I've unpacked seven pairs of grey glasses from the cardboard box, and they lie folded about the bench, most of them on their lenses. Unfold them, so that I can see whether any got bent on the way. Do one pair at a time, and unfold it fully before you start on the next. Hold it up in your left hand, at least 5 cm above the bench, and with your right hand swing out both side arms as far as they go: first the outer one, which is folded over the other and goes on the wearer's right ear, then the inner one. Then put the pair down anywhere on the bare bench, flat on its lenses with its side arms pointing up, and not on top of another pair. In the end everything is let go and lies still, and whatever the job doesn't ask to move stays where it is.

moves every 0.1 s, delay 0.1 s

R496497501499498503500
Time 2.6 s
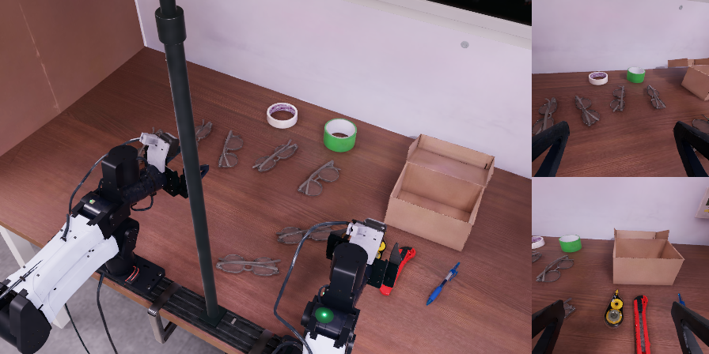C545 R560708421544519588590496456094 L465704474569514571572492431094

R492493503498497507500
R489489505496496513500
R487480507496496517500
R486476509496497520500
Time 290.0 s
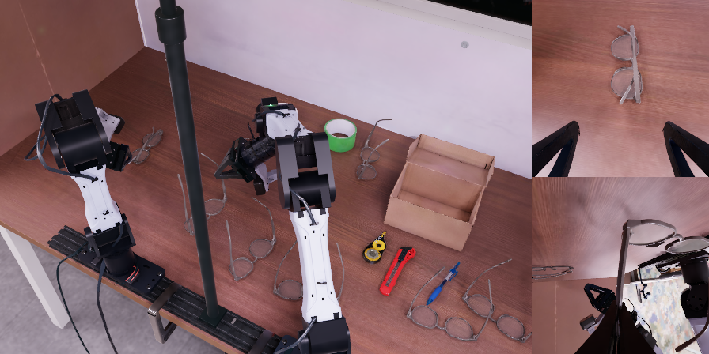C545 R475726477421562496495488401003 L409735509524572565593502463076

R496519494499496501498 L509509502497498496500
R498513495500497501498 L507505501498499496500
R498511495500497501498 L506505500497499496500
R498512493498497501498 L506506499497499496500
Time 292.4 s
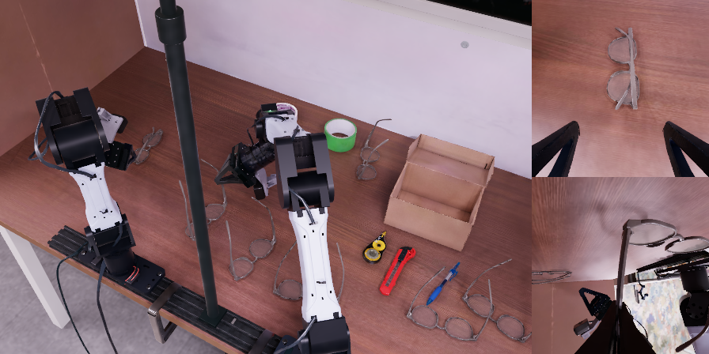C545 R475731476421562495498488401003 L411736510526571565593499464076

R498499501
R498497501
R498497501
R499497501
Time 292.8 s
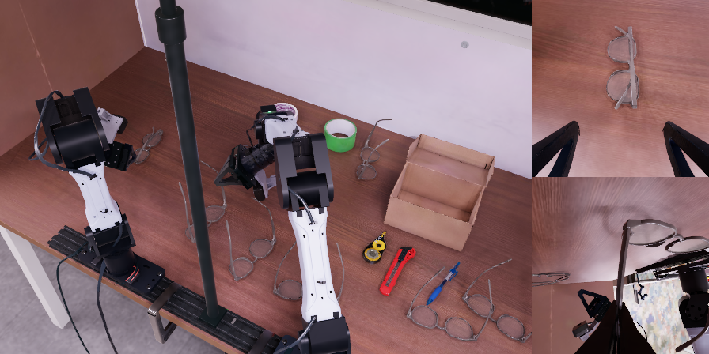C545 R474731476421562494498488401003 L411737510526572565593499464076

R499497501
R499497502
R499500501503499501498 L500498500
R500503501504498501498 L500498501
R500505500504498501498 L500498501
R500505500504498501498 L500497501
R501505499501500500498 L500497501
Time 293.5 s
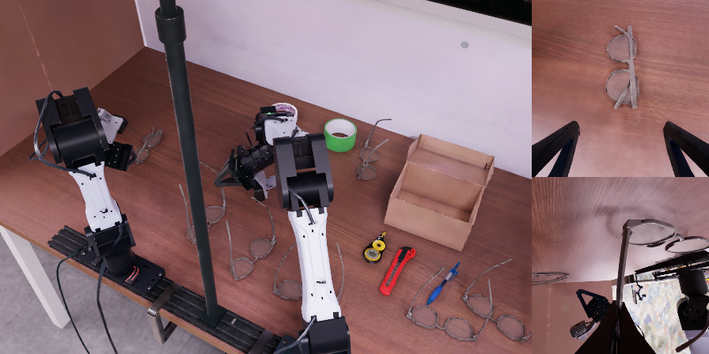C545 R474732476421561494500491400003 L411737510526572564593498464076

R501504498498501500498 L500497501
R501503499498501500540 L499497501
R500502499499501500540 L499497501
R500502500499501500527 L499497502
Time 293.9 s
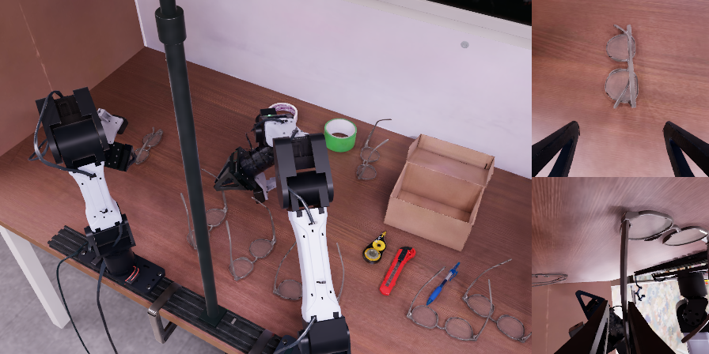C545 R474733476421561494500491400041 L411737510526572564593498464076

R501502500 L499497502
L499497502
L499497502
R506494505502501500500 L499497502
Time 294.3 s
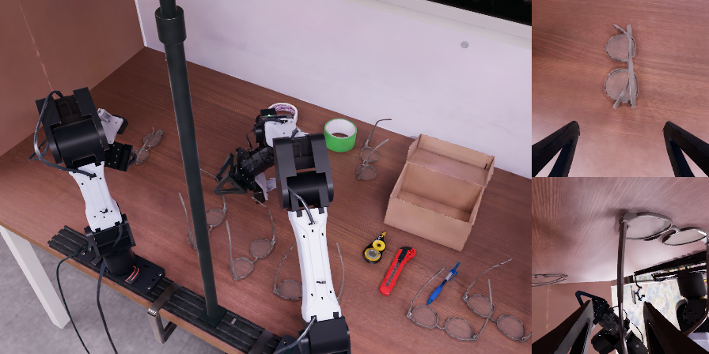C545 R474733476421561494500490400045 L411737510526572564593498464076

R511487511504501501500 L500498502
R519481511504501501500 L500498502
R525475513505501501500 L499498502
R533473513506501501500 L500500503
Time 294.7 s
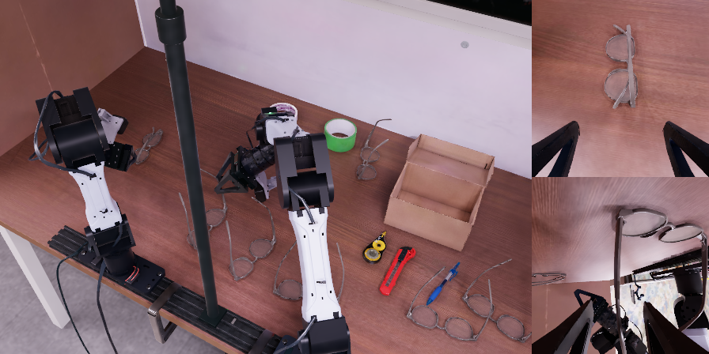C545 R476731475421561493501489401045 L411737510526572564593498464076

R533473513507501500500 L500501505
R529475512507500500500 L500502506
R521479511507500500500 L499502505
R517482508505500500500 L500504507
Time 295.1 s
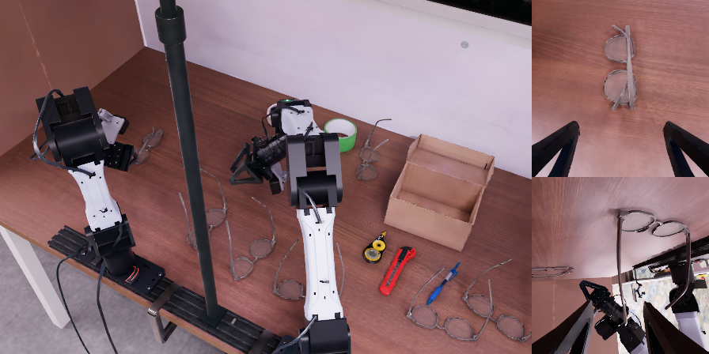C545 R485723477421561494500490400045 L412738510527572564593498463076

R515486504 L501505509
R514486504502500500500 L502507509
R514487505 L500508507499498500500
R512489507504501500500 L498506505
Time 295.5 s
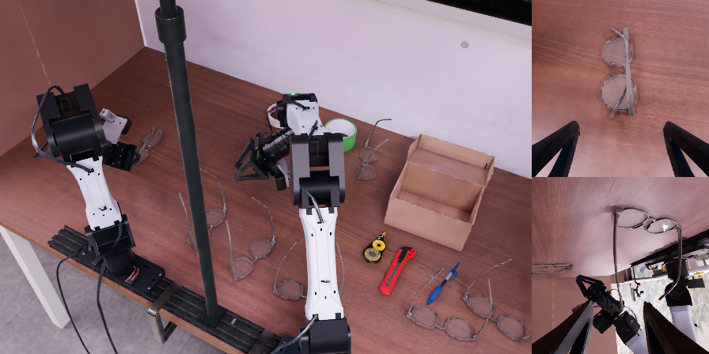C545 R488720476421561492501488401045 L414740513528571564593497462076

R510492507504501500500 L497505505
R508493506503501500500 L497504508
R508493506 L498505508
R507495506 L497504507
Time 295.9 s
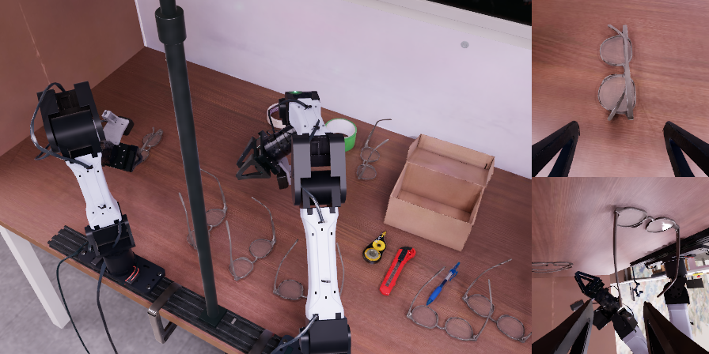C545 R488720476421561492501489401045 L414742514529572564593496463076

R507496506 L495501505
R507496506 L495499505
R507496506 L495499505501498502500
R507496506 L495499505501498502500
R507496506 L495499504
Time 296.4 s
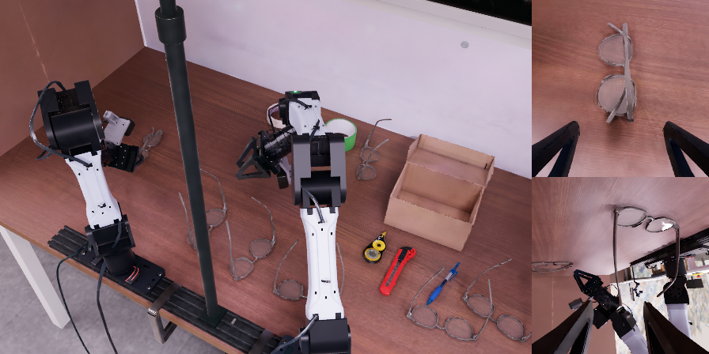C545 R488720476421561492501489401045 L414742514528572564593496463076

R507496506 L495500503
R506496505 L495500504
R504496504 L495500504
R501496502 L495500504
